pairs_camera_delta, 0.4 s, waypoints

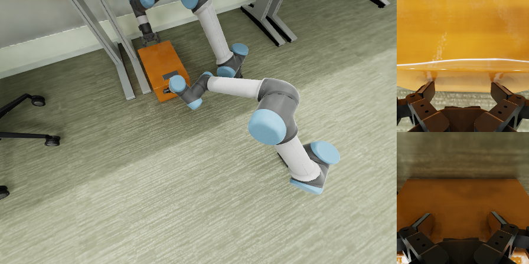R -354 -661 951, 22 72 66, 90 -40 15, 85. L -175 -303 837, -26 -24 93, 90 -41 15, 85. Camera 797, 0 -33 -94

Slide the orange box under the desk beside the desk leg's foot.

R: position x=-7 y=-12 z=+10 rotation rx=-0.7 ry=+0.6 rz=-0.4 grip=-1 | L: position x=-7 y=-23 z=+5 rotation rx=+0.5 ry=-0.4 rz=+0.2 grip=-1
